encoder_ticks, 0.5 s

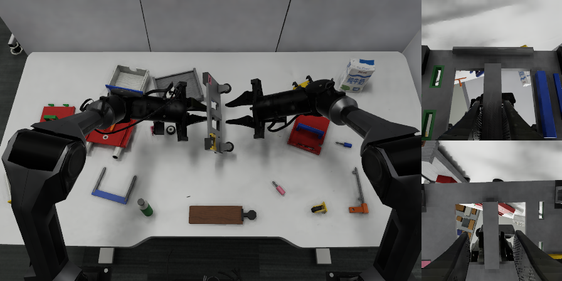R joints 14 119 -77 75 54 41, 402 -30 120, 11 84 -52, -96 -5 -28, 37. L joints -13 119 -71 -87 55 -29, 401 31 119, 18 -88 -45, 96 5 29, 16. Camera -14 16 840, 43 1 -90, 2 -100 0
2211,3403,1168,2902,2668,2516,37,1895,3401,1240,1064,2671,1717,16

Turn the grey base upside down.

2242,3434,1146,2923,2644,2510,35,1895,3401,1240,1064,2671,1717,0
